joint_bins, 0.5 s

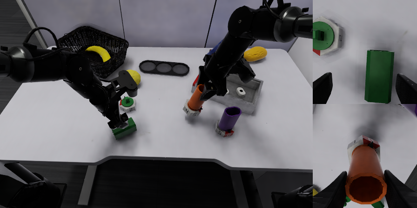R joints 29 100 -71 19 62 98, 290 -103 132, -2 25 -97, -99 -13 -1, 42. L joints -28 81 -40 -8 36 39, 235 152 74, 21 -19 -96, -83 -55 -8, 75. Camera -93 16 536, 63 4 -77, 5 -100 -1

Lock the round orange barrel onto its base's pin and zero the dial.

142 150 110 93 135 135 0 129 126 129 120 138 133 193
